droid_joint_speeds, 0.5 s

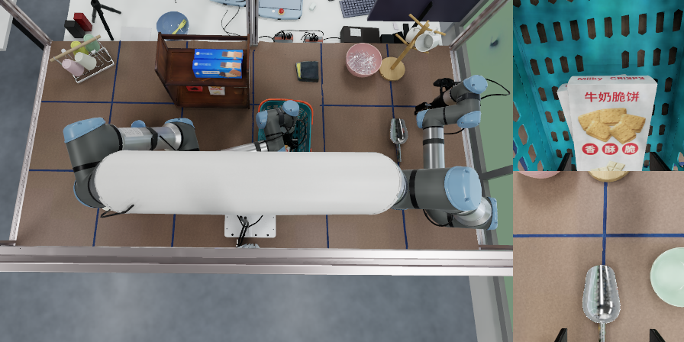R joints 96 -95 96 -95 141 -8, 445 -833 237, 2 13 -99, 0 -99 -13, 87. L joints -22 -166 -50 -88 -125 -61, 308 -161 59, -38 6 -92, -16 -99 0, 87. Camera -152 -17 1611, 22 -1 -98, 0 -100 1

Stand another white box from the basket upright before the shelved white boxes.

[0.00, 0.00, 0.00, 0.00, 0.00, 0.00, 0.00, 0.01, -0.01, 0.03, -0.01, 0.02, -0.01, 0.15]
